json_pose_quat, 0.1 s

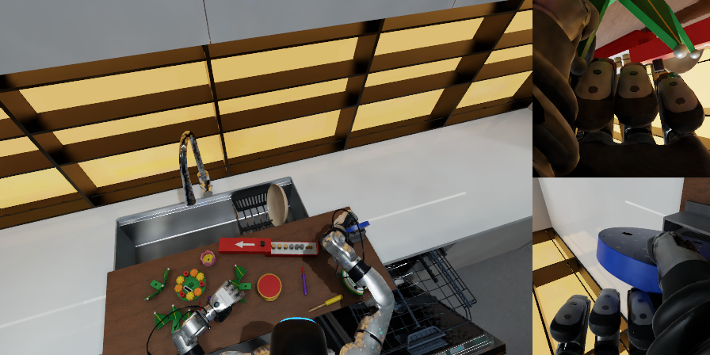R 414 -232 159, -4 -69 -73, -99 -4 9, 23, tips 14 -91 142, 10 -125 143, 12 -90 92, 28 -90 92, 44 -95 87. L 215 170 61, 37 -25 -89, 56 -70 44, 4, tips -4 104 130, -7 119 129, 0 97 84, 14 99 85, 28 102 82. Camera -56 61 1038, 63 1 -78, 1 -100 -1
{"right": {"position": [0.414, -0.232, 0.159], "rotation": [0.285, 0.682, -0.630, 0.236], "gripper": 0.023, "thumb": [0.014, -0.091, 0.142], "index": [0.010, -0.125, 0.143], "middle": [0.012, -0.090, 0.092], "ring": [0.028, -0.090, 0.092], "little": [0.044, -0.095, 0.087]}, "left": {"position": [0.215, 0.170, 0.061], "rotation": [0.189, 0.913, 0.337, 0.135], "gripper": 0.004, "thumb": [-0.004, 0.104, 0.130], "index": [-0.007, 0.119, 0.129], "middle": [0.000, 0.097, 0.084], "ring": [0.014, 0.099, 0.085], "little": [0.028, 0.102, 0.082]}}

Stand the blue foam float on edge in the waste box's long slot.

{"right": {"position": [0.417, -0.243, 0.167], "rotation": [0.297, 0.657, -0.649, 0.242], "gripper": 0.000}, "left": {"position": [0.215, 0.170, 0.062], "rotation": [0.190, 0.912, 0.336, 0.135], "gripper": 0.000}}
